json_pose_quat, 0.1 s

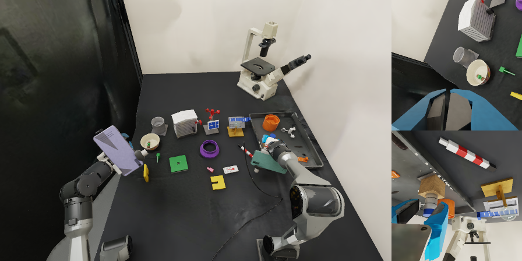R 487 -393 92, 65 -31 -69, 45 89 2, 45. L 330 258 270, 87 -15 -47, -49 -43 -76, 52. Camera -112 -6 858, 66 1 -75, 1 -100 -1
{"right": {"position": [0.487, -0.393, 0.092], "rotation": [0.385, 0.216, 0.894, -0.080], "gripper": 0.045}, "left": {"position": [0.330, 0.258, 0.270], "rotation": [0.216, -0.704, 0.489, -0.468], "gripper": 0.052}}

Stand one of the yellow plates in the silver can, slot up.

{"right": {"position": [0.473, -0.389, 0.104], "rotation": [0.383, 0.213, 0.895, -0.084], "gripper": 0.046}, "left": {"rotation": [0.215, -0.704, 0.488, -0.468], "gripper": 0.053}}
